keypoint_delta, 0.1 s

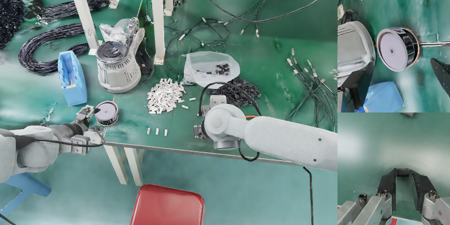R 119 820 446, -2 93 37, 100 0 6, 20. L -236 763 470, 19 69 70, -18 72 -67, 70. Camera 835, 0 84 55, 100 0 0

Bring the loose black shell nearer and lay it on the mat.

R499491496479499498522499501 L500500500499503497501497503
